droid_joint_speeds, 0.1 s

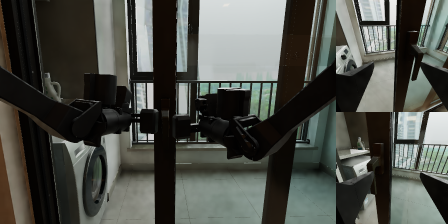R joints 35 98 47 49 18 0, 433 -87 225, 96 29 -3, 29 -96 0, 86. L joints -35 93 52 31 -17 -3, 429 92 231, 94 -29 -16, -29 -96 0, 86. Camera -139 6 365, 98 -2 -20, -2 -100 0

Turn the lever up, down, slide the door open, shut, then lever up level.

[-0.16, -0.18, -0.17, -0.01, -0.17, 0.00, 0.00, -0.12, 0.21, 0.08, 0.25, -0.09, 0.09, 0.00]
